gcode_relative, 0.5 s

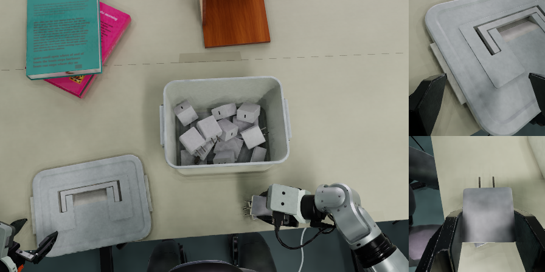R 168 -122 43, 12 72 -68, 98 -20 -3, 41. L 145 350 44, 67 -43 -61, -38 -90 22, 78. Camera 78 7 918, 28 -1 -96, -5 -100 0

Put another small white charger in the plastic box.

T1 G91 G1 X13.6 Y23.8 Z86.5 A9.2 B-3.3 C5.8 S27.3
T2 G91 G1 X0.0 Y0.0 Z0.0 A0.0 B0.0 C0.0 S79.0
